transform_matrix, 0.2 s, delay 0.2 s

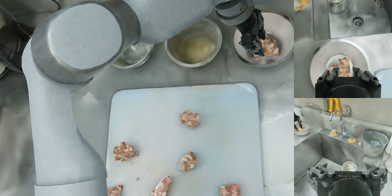R 309 -591 240, 72 38 -57, 48 -88 2, 102. L 574 15 43, -2 -27 -96, -100 10 0, 38. Camera 153 11 873, 31 33 -89, 10 -95 -31
right matrix: 0.495 0.479 0.725 0.309 0.290 -0.878 0.382 -0.591 0.819 0.021 -0.573 0.240; gripper: 0.102
left matrix: -0.093 -0.995 -0.024 0.574 -0.957 0.096 -0.275 0.015 0.276 -0.002 -0.961 0.043; gripper: 0.038

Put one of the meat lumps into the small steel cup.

left matrix: 0.010 -1.000 -0.006 0.493 -0.974 -0.008 -0.224 0.044 0.224 0.008 -0.974 0.094; gripper: 0.044
